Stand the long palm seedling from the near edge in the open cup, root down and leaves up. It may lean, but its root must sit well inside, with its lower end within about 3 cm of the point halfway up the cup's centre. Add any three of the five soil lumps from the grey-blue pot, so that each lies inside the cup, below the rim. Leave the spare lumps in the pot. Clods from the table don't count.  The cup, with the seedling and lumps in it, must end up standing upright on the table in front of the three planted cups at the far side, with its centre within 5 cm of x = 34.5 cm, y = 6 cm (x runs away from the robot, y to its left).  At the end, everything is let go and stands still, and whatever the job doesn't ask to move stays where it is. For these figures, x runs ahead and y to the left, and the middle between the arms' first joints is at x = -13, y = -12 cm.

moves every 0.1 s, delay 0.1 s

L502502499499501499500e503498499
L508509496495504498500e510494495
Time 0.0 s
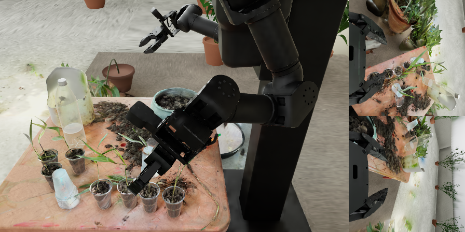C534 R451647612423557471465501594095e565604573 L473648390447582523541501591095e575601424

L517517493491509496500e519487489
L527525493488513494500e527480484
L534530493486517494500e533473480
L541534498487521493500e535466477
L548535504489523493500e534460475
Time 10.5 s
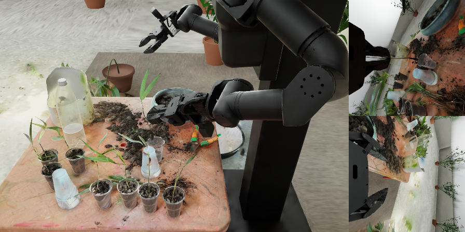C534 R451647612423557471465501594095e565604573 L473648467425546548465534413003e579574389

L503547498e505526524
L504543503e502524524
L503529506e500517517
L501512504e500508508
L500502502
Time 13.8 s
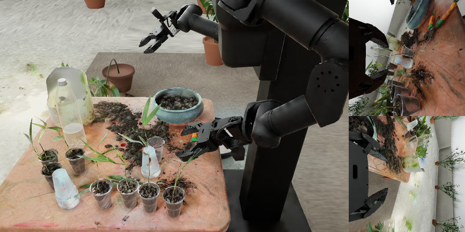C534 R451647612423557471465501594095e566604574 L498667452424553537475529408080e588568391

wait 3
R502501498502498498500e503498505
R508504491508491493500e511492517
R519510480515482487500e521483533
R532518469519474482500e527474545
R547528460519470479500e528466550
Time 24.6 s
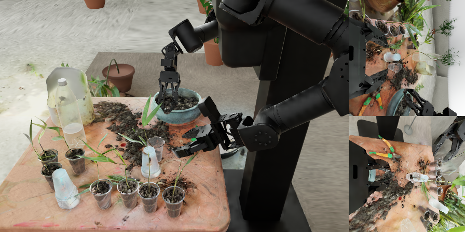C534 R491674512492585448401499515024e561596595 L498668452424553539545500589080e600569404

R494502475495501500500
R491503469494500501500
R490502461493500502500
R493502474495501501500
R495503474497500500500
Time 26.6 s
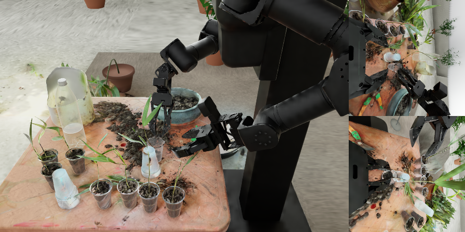C534 R484681479489577437401499516024e551606574 L498668452424553539545500589080e600569404

hold
R502505496
R504510493
R504509495
R502506498
R500503499499500499514
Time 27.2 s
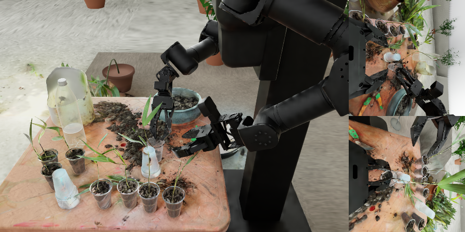C534 R485684478489577437401499516024e551607573 L498668452424553539545500589080e600569404

R500500499499500499508e495499503
R499499500500500500505e495499504
hold
hold
hold
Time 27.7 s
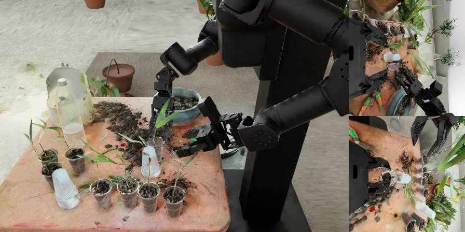C534 R485684477489576437401500516031e551606574 L498668452424553539545500589080e600569404

R501488506
R502476513
R504477524503499499513
R506485533507499498513
R505487535508499499510
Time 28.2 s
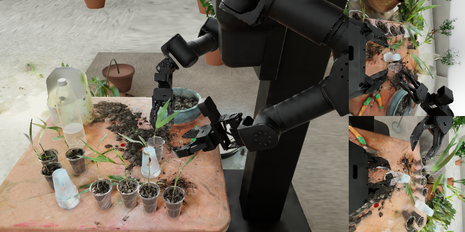C534 R486676484491578439401501515037e551605579 L498668452424553539545500589080e600569404

R506492535509498498500
R507499536511498497500
R505501537511498498500
R503500523507498499500
R503500525508499499500
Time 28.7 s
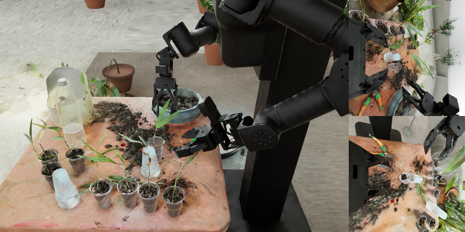C534 R489674501496588453401503513044e548601588 L498668452424553539545500589080e600569404

R506500531510498497500
R505501537511498497500
R501500525507499499500
R503500525507498499500
R506501532510498497500
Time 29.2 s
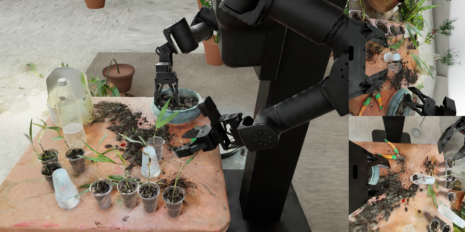C534 R492675515501594466401505511044e544598594 L498668452424553539545500589080e600569404

R505501538511498497500
R501500524507498499500
R502500526508498499500
R506500532510498498500
R505501538511498497500
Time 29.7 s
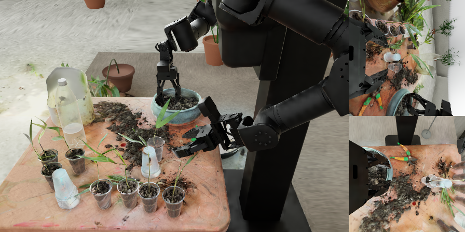C534 R495675530506598482401508509044e539594599 L498668452424553539545500589080e600569404

R502500525507499498500
R501500527508499499500e498496505
R505501533510498498500e498495506
R509503538512498497500
R505501526508499498500
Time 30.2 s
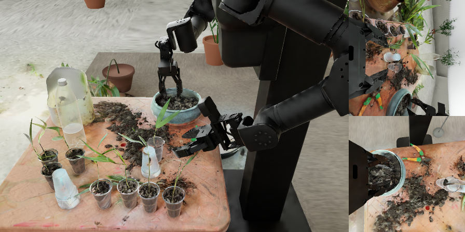C534 R498675546511599498401511508044e536591603 L498668452424553539545500589080e600569404

R502501526507499498500
R504501534510499497500
R505501540512498497500
R502500526508498499500e499495505
R503505524507499499500e503498503
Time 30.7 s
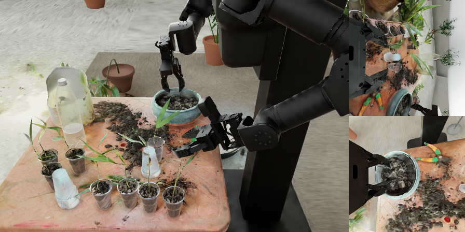C534 R500676561515598514401514507044e532587607 L498668452424553539545500589080e600569404

R508511526507499497500
R508511527507499497500
R507509522505500498500
R505507515504500499500
R504508510
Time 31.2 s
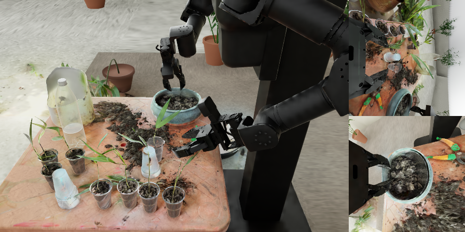C534 R502679571517596524402516507044e533586608 L498668452424553539545500589080e600569404

R504509507
R504509505
R503508504
R502507503
R502506503
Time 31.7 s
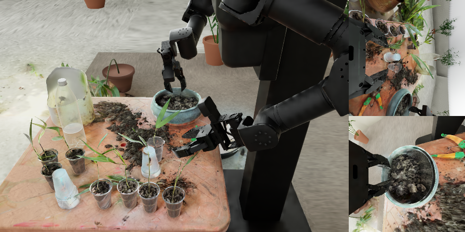C534 R503684574518595526402516507044e535586608 L498668452424553539545500589080e600569404

R503506503
R503506503
R502504502
R501502501
hold
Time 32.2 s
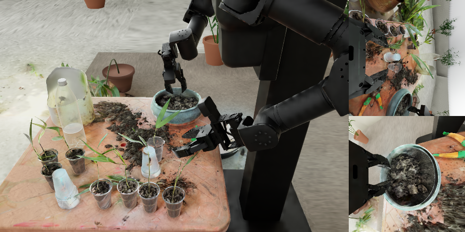C534 R504686575518595526402516507044e536587608 L498668452424553539545500589080e600569404

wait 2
R502508502
R503515504
R505517505
R505516505
R504512504
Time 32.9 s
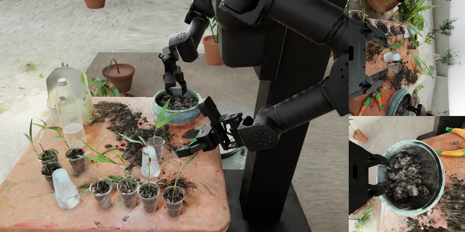C534 R505691577517595526402516507044e538588607 L498668452424553539545500589080e600569404

R503508503
R501504501501500500494
R500501500501500500494
R501500499500500499488
R499500500500500500488
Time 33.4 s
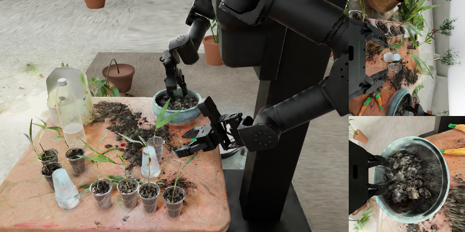C534 R506694578518595526402517507039e539589606 L498668452424553539545500589080e600569404

R499500501500500500488
R499500501500500500488
R499500501500500500488
R499500500500500500494
R499500500500500500494
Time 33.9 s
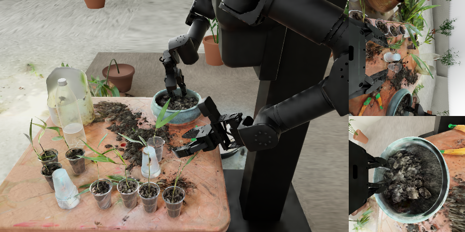C534 R506694578518595526402517507032e538589606 L498668452424553539545500589080e600569404

R497487497500500500494
R495475493500500500504
R490461485499500501500
R488452480497500501500
R485465472493500503500e493495503
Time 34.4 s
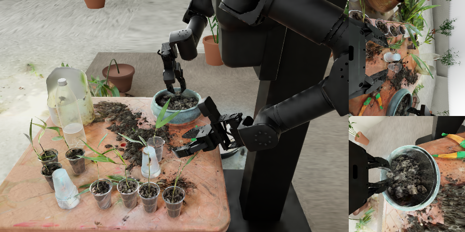C534 R504683573519595525402518508032e535587608 L498668452424553539545500589080e600569404

R485481469490501504500e501501499
R491488466489502503500
R492493464488502503500
R492498462487502503500
R494500466488502503500
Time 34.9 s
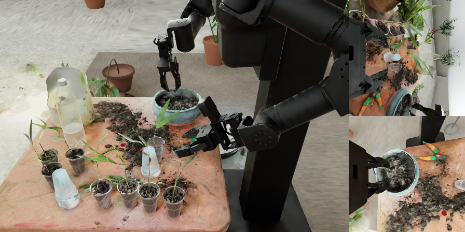C534 R497674557513599508401512507032e535587607 L498668452424553539545500589080e600569404

R495500466487503503500
R494500464486503503500
R495500466488502503500
R495500466488502503500
R494500463487502503500
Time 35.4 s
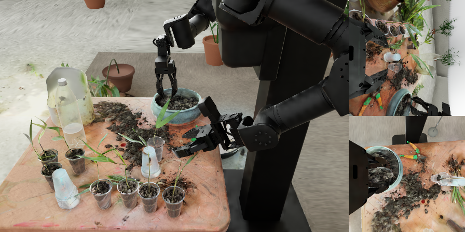C534 R492674540506599485401507508032e541591604 L498668452424553539545500589080e600569404

R494500467487503502500
R495501467487503502500
R493501466487503503500
R495501467488502502500
R495501468488503502500
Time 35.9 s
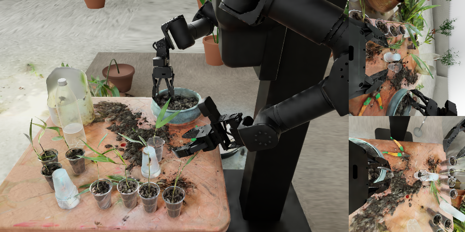C534 R487673522499593463401503511032e548596598 L498668452424553539545500589080e600569404

R493501466488503503500
R495501467488503502500
R495502467489502502500
R494504466491502502500
R494504464491502502500
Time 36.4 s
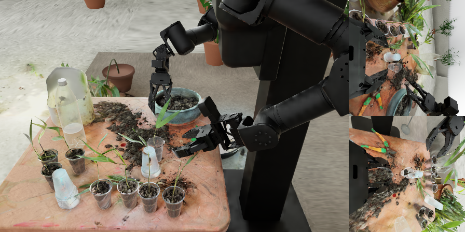C534 R483673505492583445401500514032e553600591 L498668452424553539545500589080e600569404

R496502475493501501500
R498505477496501500500
R496508475
R497506471497500500500
R496504476
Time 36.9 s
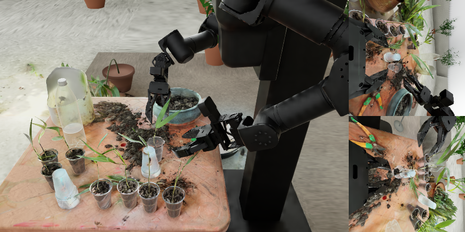C534 R481676493489578439401500516032e552603583 L498668452424553539545500589080e600569404

R497503483
R498502486
R498503488
R499503490
R499502491
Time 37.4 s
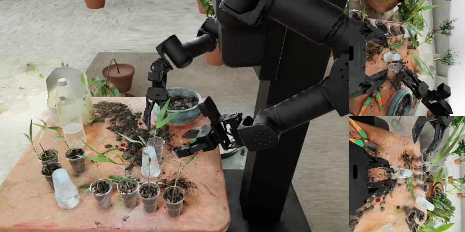C534 R479678485489577437401500516032e550606577 L498668452424553539545500589080e600569404

R499502493
R499502493
R499502493
R500501493e494500501
R500500495e495499503
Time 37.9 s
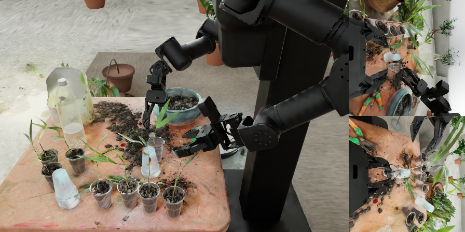C534 R478679481489577437401500517032e548606574 L498668452424553539545500589080e600569404

hold
hold
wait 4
R502507498
R504514495
R504512495
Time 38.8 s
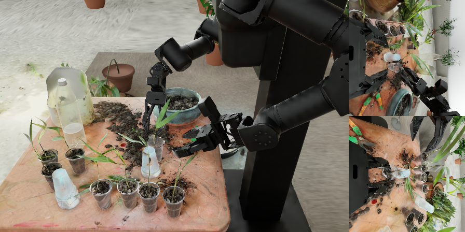C534 R478681480489577437401499516032e547606575 L498668452424553539545500589080e600569404

R503507497
R501503499499500500514
R501501499499500500508
R500500499499500500505
hold
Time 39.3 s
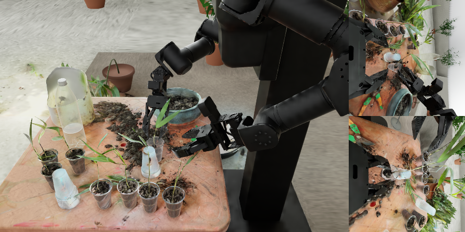C534 R479684479489576436401499516040e547606574 L498668452424553539545500589080e600569404

hold
hold
R502489506
R503477512
R504477523502503500504e506494522
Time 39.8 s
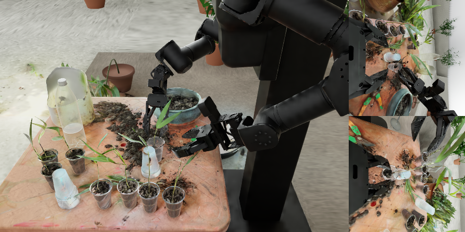C534 R480681481489576436401500516040e548606575 L498668452424553539545500589080e600569404

R505482530504505499500e509493523
R507486531504504498500
R508492532505506498500
R508499536506508497500
R510502536506509497500
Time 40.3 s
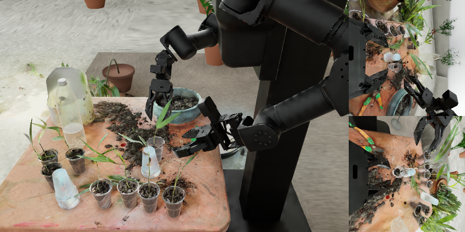C534 R482674496486581443403501526043e553603584 L498668452424553539545500589080e600569404

R506501522504505498500
R507501521503505498500
R506500530505508498500
R509502537507509497500
R506501521503505498500
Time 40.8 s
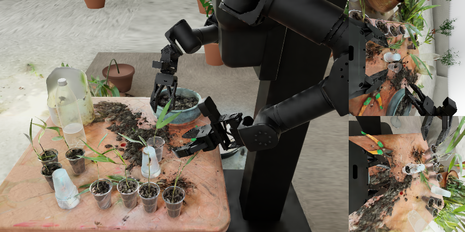C534 R485675511482586453408502539043e559600589 L498668452424553539545500589080e600569404

R506501521503505498500
R507501531505508497500
R508501537507509497500
R505500522504505498500
R505500520503505498500
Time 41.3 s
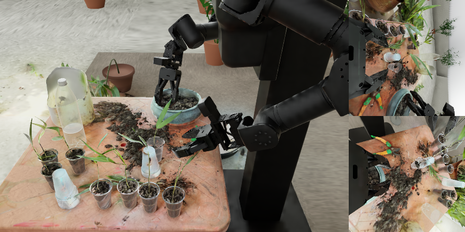C534 R488675525481591463413502550043e564598591 L498668452424553539545500589080e600569404

R507501530505507497500
R509501537507509497500
R505500522504505499500
R503507516503504499500
R503513520504506498500
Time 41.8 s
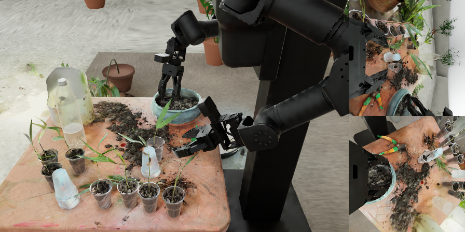C534 R490676538480594472419501559043e568596593 L498668452424553539545500589080e600569404

R504514521504506497500
R503511516503505498500
R502508511502503499500e507502492
R501509503e506503490
R501510498
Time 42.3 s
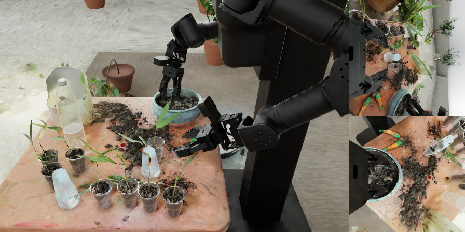C534 R491681546481596479424499565043e570596591 L498668452424553539545500589080e600569404

R500509498
R499507499
R498506499
R498506499
R497506499
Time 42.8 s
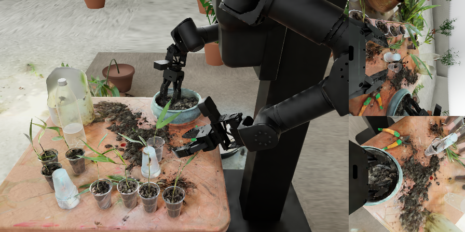C534 R491685545482596479424500565043e570597589 L498668452424553539545500589080e600569404

R497505498
R497502499
R498500499
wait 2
R497507498
R495515497
